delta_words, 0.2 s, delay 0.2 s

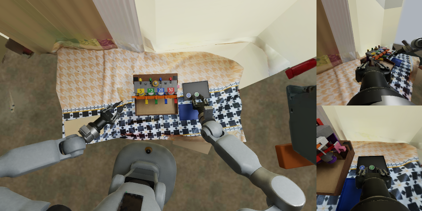R 234 1059 173, -6 71 70, 100 0 8, 39. L -181 893 105, 65 35 68, 72 0 -69, 23. Camera 1082, 0 99 11, 100 0 0

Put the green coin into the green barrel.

R down 2 away 2 tipaway 0 close 39 L right 0 close 1
